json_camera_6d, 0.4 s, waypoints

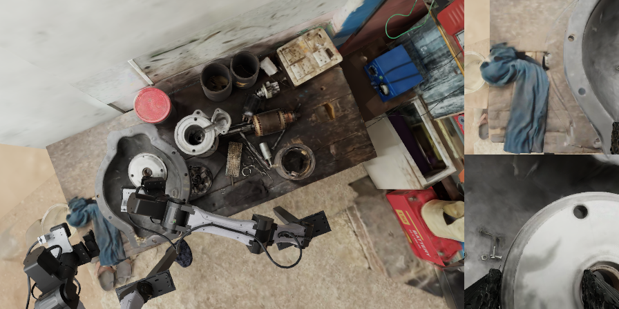R -274 99 1173, -49 -31 82, 11 -95 -30, 52. L -455 247 1073, -17 -40 90, 94 -34 2, 94. Camera 1404, 0 -5 -100
{"right": {"position": [-0.274, 0.099, 1.173], "rotation": [-0.866, 0.051, -0.497, 0.114, -0.948, -0.296], "gripper": 0.052}, "left": {"position": [-0.455, 0.247, 1.073], "rotation": [-0.299, -0.850, -0.434, 0.940, -0.342, 0.022], "gripper": 0.094}}

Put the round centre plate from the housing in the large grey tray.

{"right": {"position": [-0.289, 0.107, 1.275], "rotation": [-0.916, 0.091, -0.391, -0.003, -0.976, -0.219], "gripper": 0.011}, "left": {"position": [-0.455, 0.247, 1.073], "rotation": [-0.299, -0.850, -0.434, 0.940, -0.342, 0.022], "gripper": 0.094}}
